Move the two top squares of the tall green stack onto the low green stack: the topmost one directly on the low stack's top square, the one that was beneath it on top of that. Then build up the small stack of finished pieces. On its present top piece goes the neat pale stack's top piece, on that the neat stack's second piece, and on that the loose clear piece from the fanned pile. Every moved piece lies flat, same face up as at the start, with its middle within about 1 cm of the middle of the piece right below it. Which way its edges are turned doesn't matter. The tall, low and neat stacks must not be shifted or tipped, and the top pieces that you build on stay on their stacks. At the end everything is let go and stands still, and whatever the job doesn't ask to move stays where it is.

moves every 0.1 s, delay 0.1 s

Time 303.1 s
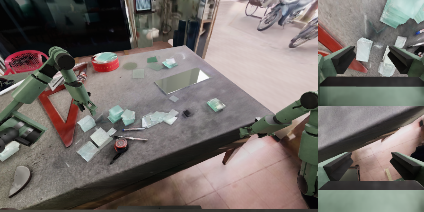C545 R614649344500597526600500500077e633631283 L397642375499600500587501452068e361595319 E500545

L483518496500509500500
L493515498499505500500
L498511499
L500506500
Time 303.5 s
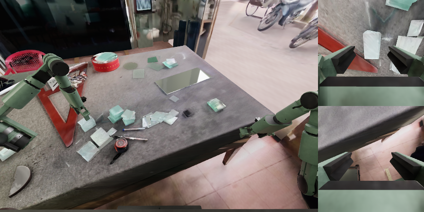C545 R614649344500597526600500500077e633631283 L392648374499600500583500444068e355596316 E500545

hold
hold
hold
L499504499501500500487
L498508497500500500487
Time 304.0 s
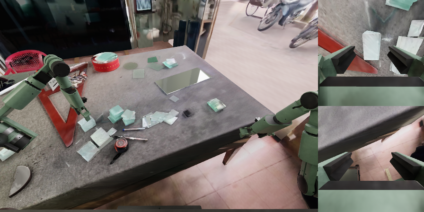C545 R614649344500597526600500500077e633631283 L392649373499600500583500444067e355596315 E500545

L498510497500500500490
L500510499
L500507500
L500504500
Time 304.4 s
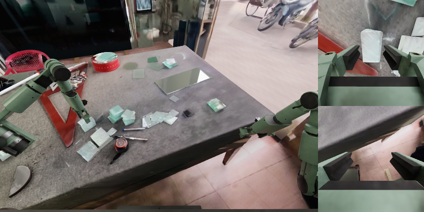C545 R614649344500597526600500500077e633631283 L392653373499600500583501444052e354598313 E500545

hold
hold
hold
hold
L500500500500500500488
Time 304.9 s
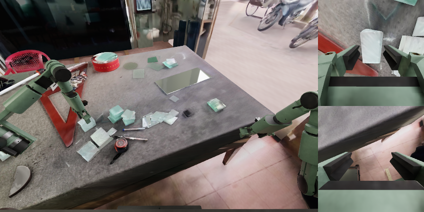C545 R614649344500597526600500500077e633631283 L392653373499600500583501444052e354598313 E500545

L499500500500500500488
L500500500500500500490
hold
hold
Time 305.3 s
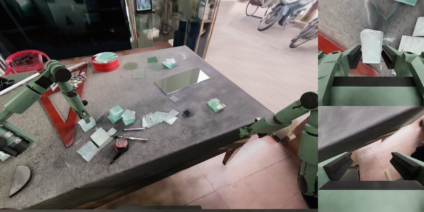C545 R614649344500597526600500500077e633631283 L392653373499600500583501444044e354598313 E500545

hold
L500500500500500500507
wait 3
L499494500
L499489500
L487486496
L475484493
L461492488
